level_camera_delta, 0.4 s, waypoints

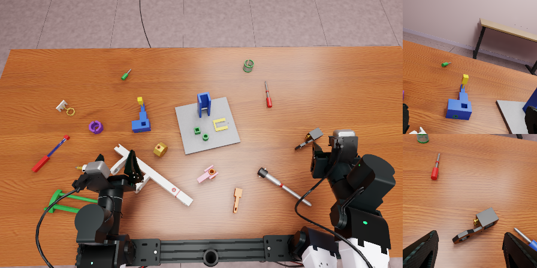R 340 605 209, 9 51 85, 99 -15 -2, 51. L -222 603 177, -4 9 100, 97 -25 6, 91. Camera 795, 1 93 38, 100 -1 0

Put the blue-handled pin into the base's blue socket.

R598523541446460474499
